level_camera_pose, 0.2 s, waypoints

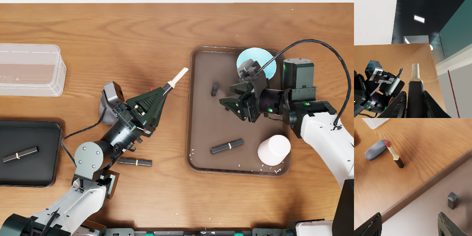R 135 754 328, -77 53 36, 57 30 77, 50. L -34 615 272, 69 -30 67, -26 -95 -16, 14. Camera 908, 0 94 34, 100 0 0
R534688332423553536557530577050 L492654318569470567474405484014

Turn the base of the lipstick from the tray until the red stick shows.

R528677329422549539562550560055 L491654318569471567470405489000
